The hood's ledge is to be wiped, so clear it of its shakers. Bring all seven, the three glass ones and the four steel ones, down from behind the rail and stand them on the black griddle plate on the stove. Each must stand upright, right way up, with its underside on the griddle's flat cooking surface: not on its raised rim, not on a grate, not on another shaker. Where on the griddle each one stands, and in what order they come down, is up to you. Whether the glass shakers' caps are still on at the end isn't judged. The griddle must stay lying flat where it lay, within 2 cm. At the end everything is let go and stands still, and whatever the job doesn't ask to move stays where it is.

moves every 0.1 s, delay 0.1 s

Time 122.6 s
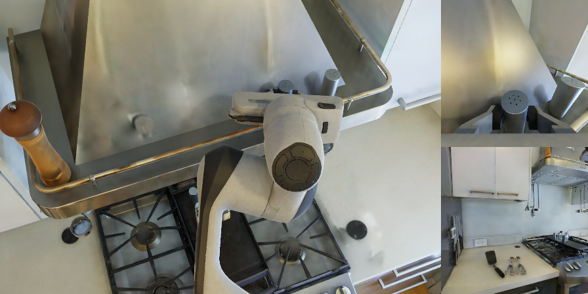C557 R522671395507550586600500492030e491719260

R499457502504500500500
R503455497504500500500
R507456493504499500500
R513470484503498500500
R516482475503497501500
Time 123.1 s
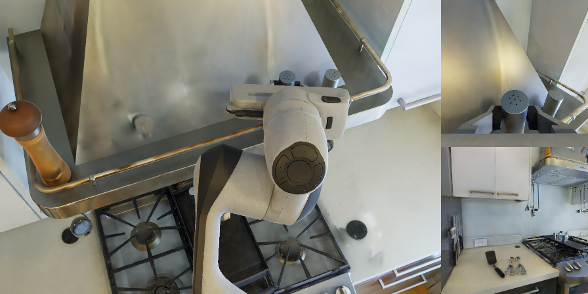C557 R522658389508547588600499492030e493720263

R516490467502496501500
R514500460501493501500
R511508454501491500500
R509514452501491500500
R503529460500490500500
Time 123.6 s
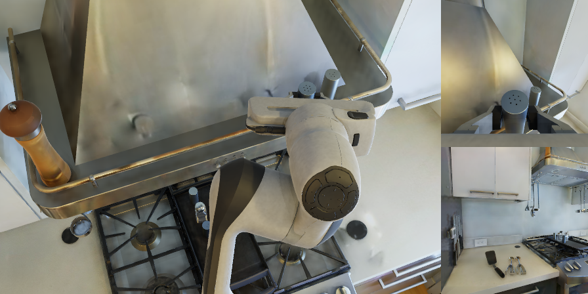C557 R529655378506546588600500494030e493719257

R498541469500489500500
R494549478500488501500
R492553487501488501500
R492554492502488501500
R492554494502489500500
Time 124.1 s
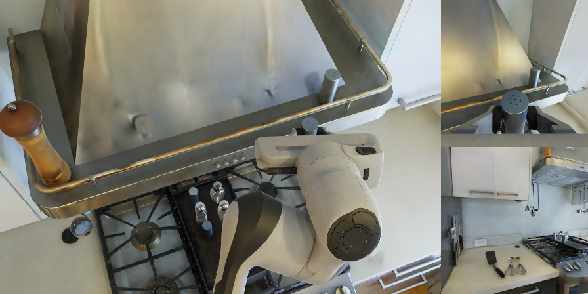C557 R530668369497550587600500504030e489720243

R491553495503489500500
R491551494503489501500
R491550494504489501500
R491550495504490501500
R491549496504490501500
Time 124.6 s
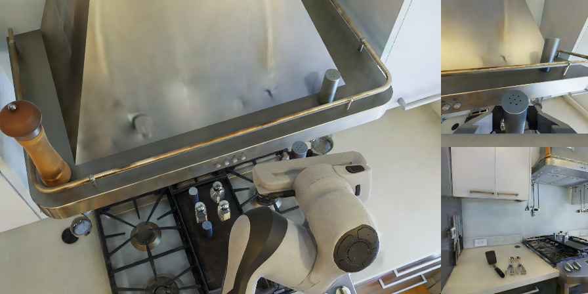C557 R528688369487552584599500515030e488722233

R490549497504490501500
R489548498504491501500
R489548499505491501500
R489547500505491501500
R490547501505491501500
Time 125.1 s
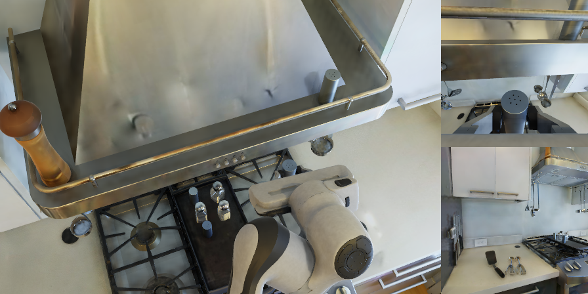C557 R525707370478554581597501525030e489723228

R490546502505492501500
R490545503505492501500
R489544505505492501500
R489544506505492501500
R490544506506493501500
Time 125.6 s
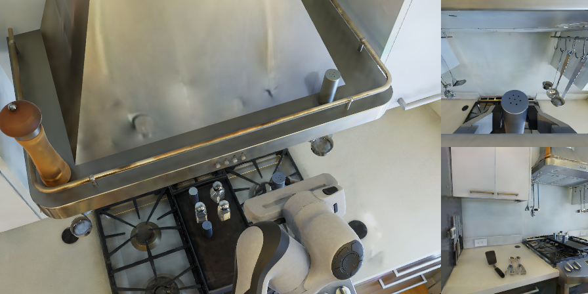C557 R522725373470554578594501535030e492724226

R490544507506493501500
R491544508505493501500
R491544509505493501500
R492544512505494501500
R493545514504494501500
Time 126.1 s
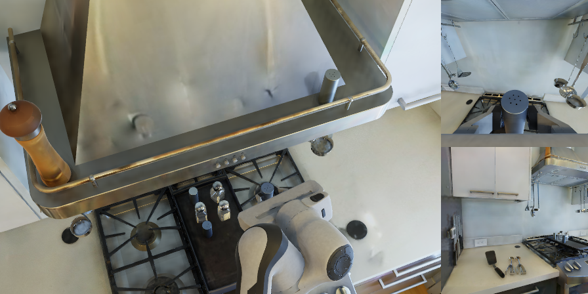C557 R517744375461553575589501546030e497724226

R494547516504495501500
R496548518503495500500
R496548520503495500500
R496548520503495500500
R497548521503497500500
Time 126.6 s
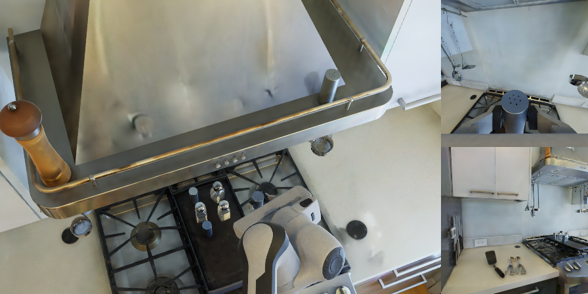C557 R512761379453552571584502554030e501723231

R497549520503498499500
R497550520503498499500
R497550519
R497551519
R498551519502502499500
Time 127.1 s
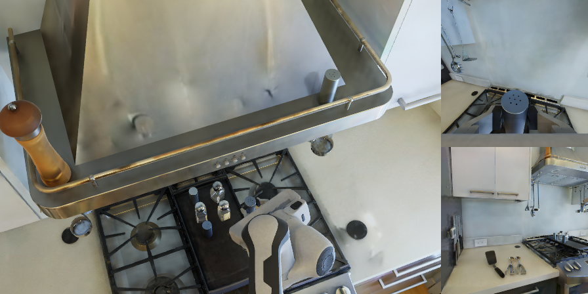C557 R509777383448550569581502559030e503721239

R498552519501503498500
R498552519501503498500
R498552519501503498500
R499553519501503498500
R499554519501503497500
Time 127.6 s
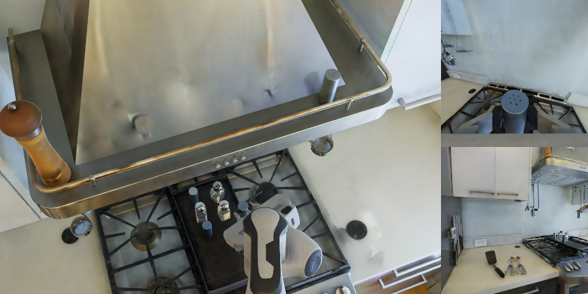C557 R505794387447549569580502559030e503720251

R500554520501503497500
R499553521501503498500
R499553522501503498500
R500552523501502498500
R500553523501502497500
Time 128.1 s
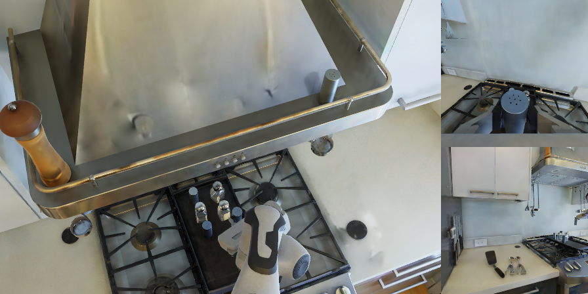C557 R501811391448550570581502559030e498720266

R500554523501502497500
R500554523501503497500
R500555522501503498500
R500556521501503498500
R500557520501502497500
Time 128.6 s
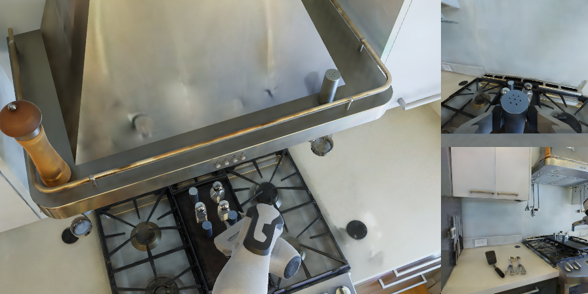C557 R498828396448550569581503559030e492724282

R501557518502502497500
R503554515502502497500
R506549513502503498500
R508543511502503498500
R510532510502503498500
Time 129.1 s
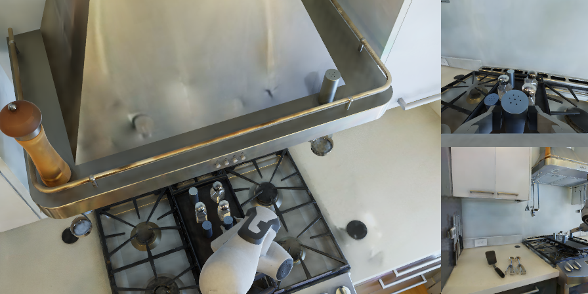C557 R495847399448551569580502560030e486731296

R510526509502503498500
R510522508503504498500
R510520507503504498500
R509520506503503498500
R509518506502503499500
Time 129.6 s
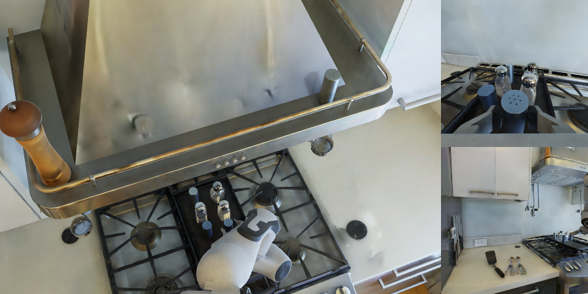C557 R496852399448551569580502559030e485735301

R509518507502503499500
R510518507503503499500
R509519507503503498500
R509518506503504498500
R509516506502504498500
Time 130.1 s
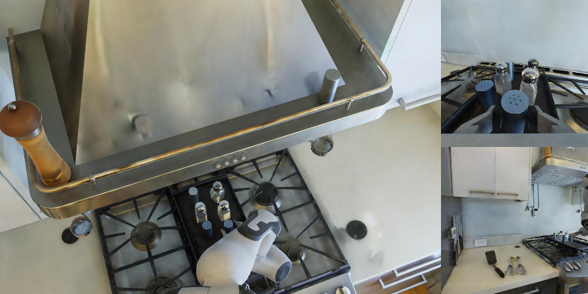C557 R496855400448551568580502560030e484736304

R509513506502503498500
R509511506503503499500
R510510506503503499500
R510510505503503499500
R508509504502503499500
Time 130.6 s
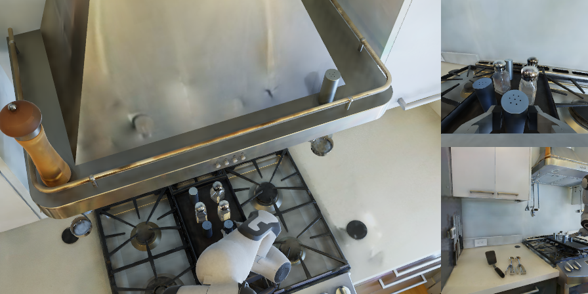C557 R496857400449550569581502559030e484737305

R505507503
R502503502
hold
hold
hold
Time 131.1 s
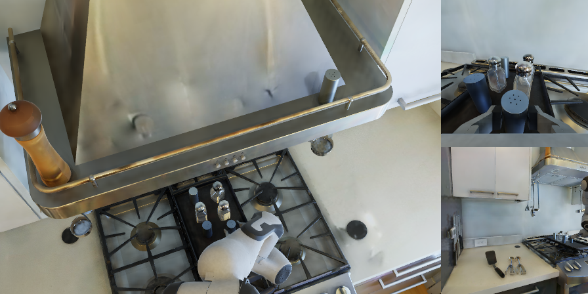C557 R498859401450550571582500557030e485739307

hold
R500499499500500499526
R500499499500500499526
R500499499500500499517
hold
hold
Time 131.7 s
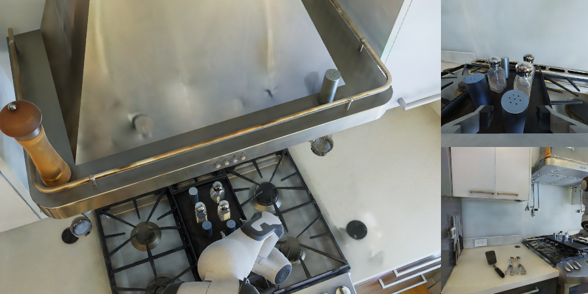C557 R498859401450550571582500557055e485739307

hold
hold
hold
R503491494
R506482490
R513462479
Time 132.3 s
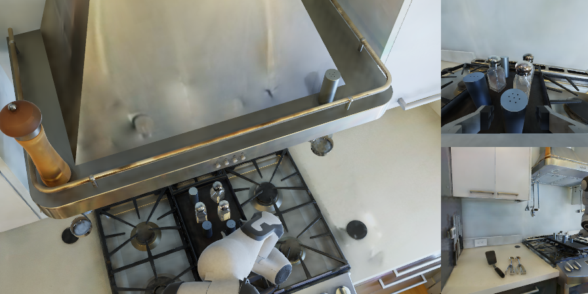C557 R499859401451550571582499557054e485738306

R519444468
R522427461500501502500
R514438466499501504500
R511434465499502505500
R509432468498504504500
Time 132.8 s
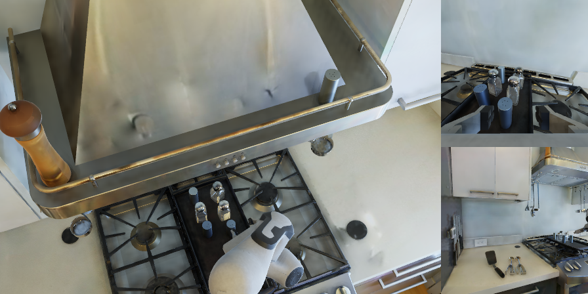C557 R507842396454550574584496555054e490729292

R511426471498506504500
R512419473499507504500
R513415473500507505500
R512415472501507505500
R512417472501507505500
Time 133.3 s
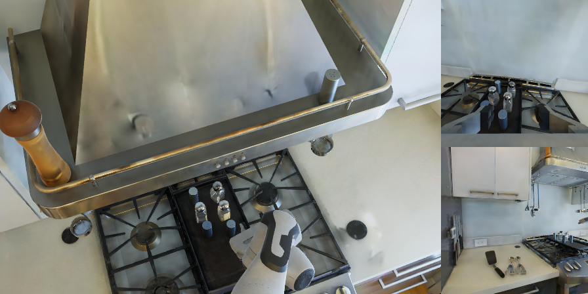C557 R514816390462550578589497546054e498721268

R511419472501507504500
R512420473500508503500
R514421473500508503500
R515422474500508503500
R516424474501508503500
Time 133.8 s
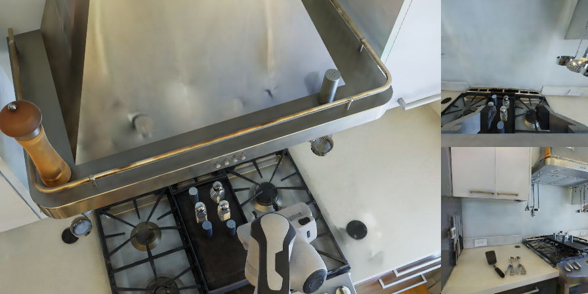C557 R520784384470547583593498535054e503721243

R517426474500509502500
R518426476500510501500
R518425478500510501500
R518424480499509502500
R518425481499508502500
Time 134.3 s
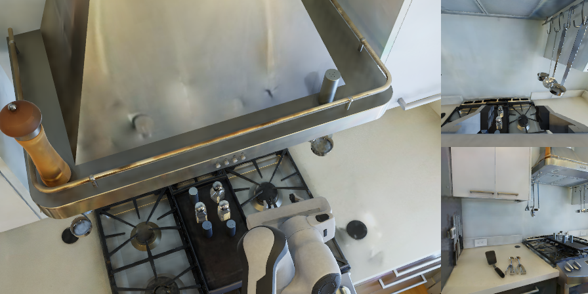C557 R528754378480544588597498523054e497724228

R518426483498509502500
R518426484498509501500
R516426487497510501500
R515426489497510501500
R514425491497511501500
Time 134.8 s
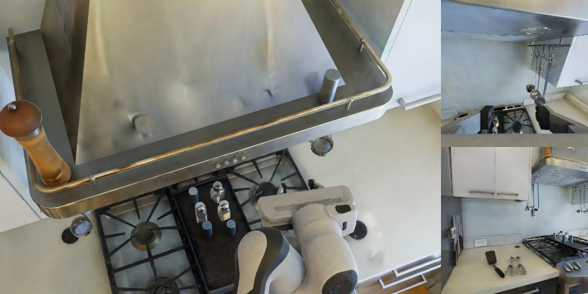C557 R534724373489541591599499512054e489724224

R515425494497511501500
R516426498496512501500
R517426503496513501500
R519426509495513501500
R520426512495514501500
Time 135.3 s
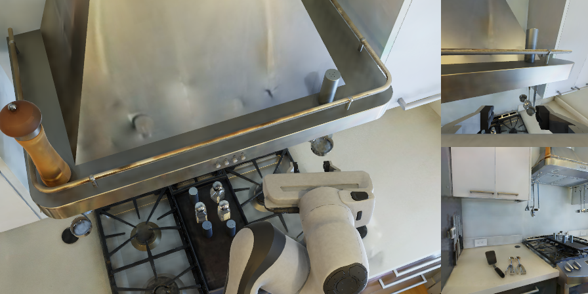C557 R536693368499539592600499501054e485723228

R520432521495514501500
R520438528496515501500
R518455531496514501500
R517470532496512501500
R516485523496510501500
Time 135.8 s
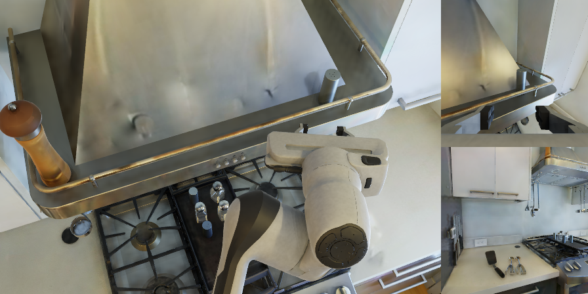C557 R538669374510539592599499489054e487720242

R515494513496508501500
R513498504496506501500
R511499499496506501500
R509499497496505501500
R509500497496505501500
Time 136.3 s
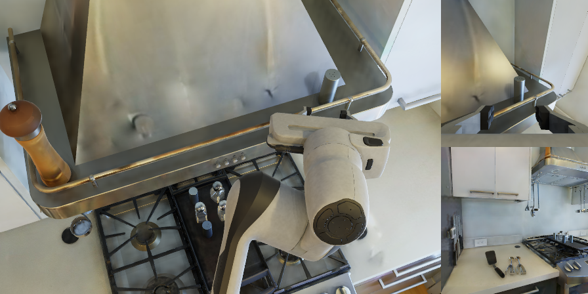C557 R540666379513540591599500486054e489719249

R508501499497504501500
R506501501498503501500
R503501503
R501501502
hold
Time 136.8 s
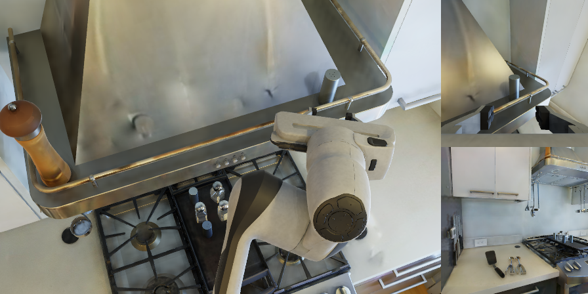C557 R542666378517543589598500482054e490719250

hold
R499499499
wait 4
R501502505
R502504511
R505507525
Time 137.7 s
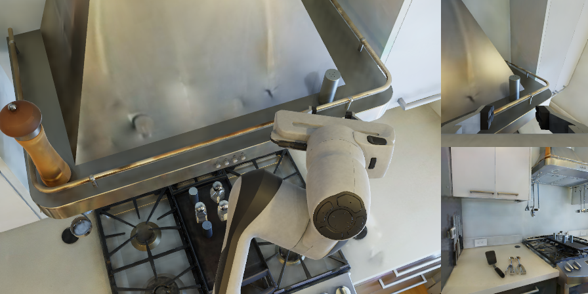C557 R542666379516543589598500482054e490719251

R507509537
R507506534
R508504536
R507502533
R505499525
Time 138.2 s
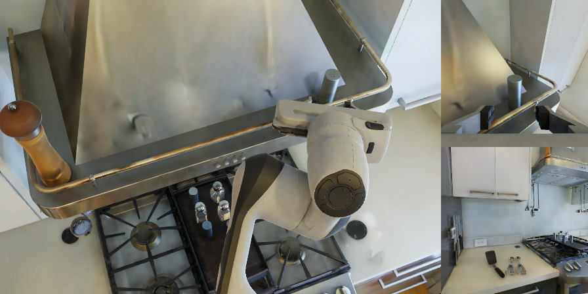C557 R544670388516545588598501482054e493719257

R504498523
R502497521
R502497520
R501498519
R501498518
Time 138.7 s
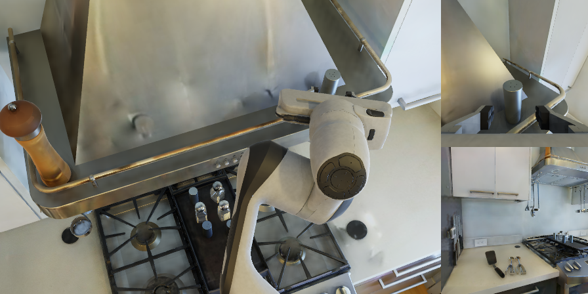C557 R546672395516545588598501482054e495720264

R500498517
R500498516
R499497515503500499500
R499497514503500499500
R498497511
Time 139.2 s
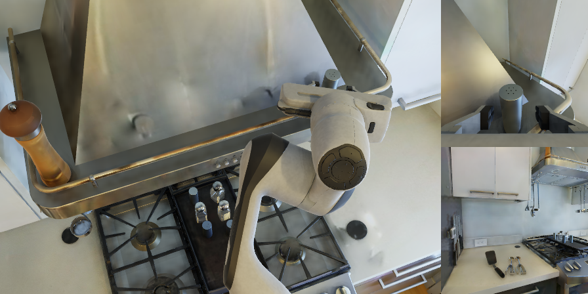C557 R547672399516545588598501481054e497720267

R497496509
R497496507
R496496506
R496496506
R496496506
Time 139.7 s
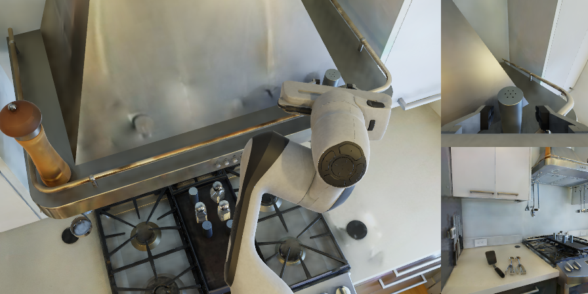C557 R547672400517544588598501481054e497721268

R497497505
R499499504
hold
R502500500
R502500499
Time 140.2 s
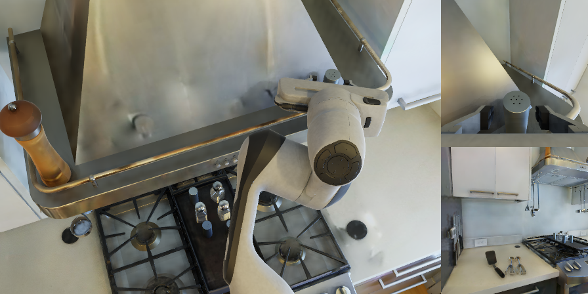C557 R546672402516542589598500482054e497721269

R501499498
hold
hold
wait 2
R500501499499500500495
R500501499499500500495
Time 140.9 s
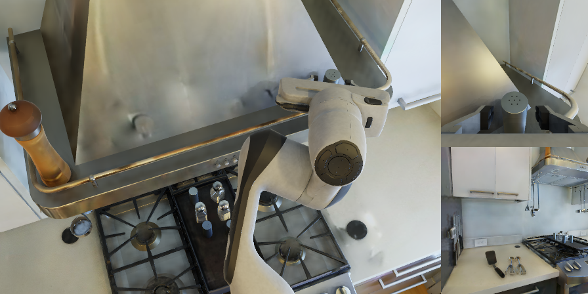C557 R546671402517542589598500481052e497721269

R500501499499500500493
R500501499499500500493
R500501499499500500495
R500501499500500500493
R500501499500500500493
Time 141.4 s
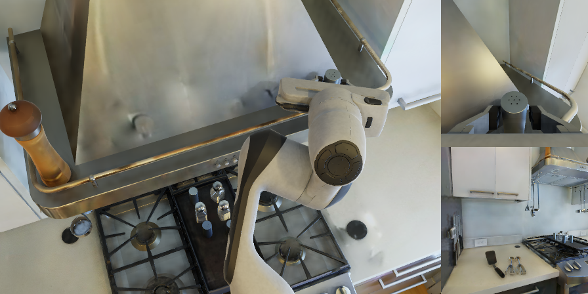C557 R546671402517542589598500481035e497721269

R500500499500500500493
R499501500500500500493
R499501500500500500495
R499501500500500500495
R499498500500500500506
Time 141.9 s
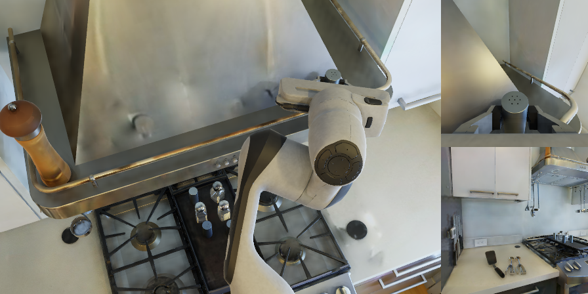C557 R546671402517542589598500481030e497721269

R499496500
R498482499504500499500
R497468499507500499500
R498456497508499499500
R500450497509499499500
R504461486507496499500
R507473475505493500500
